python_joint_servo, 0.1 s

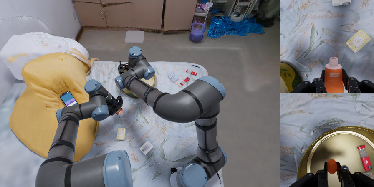R joints -52 -119 -88 -57 92 -62, 615 76 109, 7 10 -99, 98 17 9, 23. L joints -72 -76 -136 -60 72 -207, 372 146 129, 7 -30 -95, -70 67 -27, 39. Camera -101 -11 1077, 54 2 -84, 4 -100 0
right.servo_j([-0.905, -2.069, -1.535, -0.988, 1.605, -1.081])
right.gripper.move(0.023)
left.servo_j([-1.248, -1.322, -2.375, -1.040, 1.260, -3.605])
left.gripper.move(0.039)

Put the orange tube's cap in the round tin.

right.servo_j([-0.868, -2.114, -1.521, -1.002, 1.476, -0.966])
right.gripper.move(0.000)
left.servo_j([-1.479, -1.203, -2.521, -0.996, 1.538, -3.182])
left.gripper.move(0.000)
